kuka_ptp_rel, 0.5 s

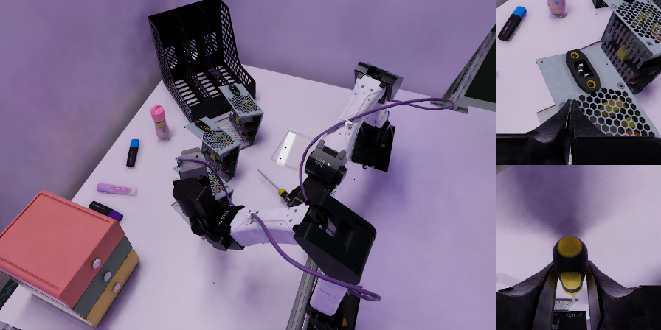R joints 75 117 87 -61 8 -75, 153 38 39, 14 -5 -99, 51 86 3, 26. L joints -8 91 49 26 44 11, 410 138 169, 60 -78 -21, -79 -61 0, 0. Camera 84 595 942, 21 -57 -80, -94 -35 0

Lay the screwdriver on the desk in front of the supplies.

R: PTP_REL {A1 -0.02, A2 0.13, A3 0.40, A4 -0.40, A5 -0.14, A6 0.26}
R: GRIP(0.0)
L: GRIP(0.1)
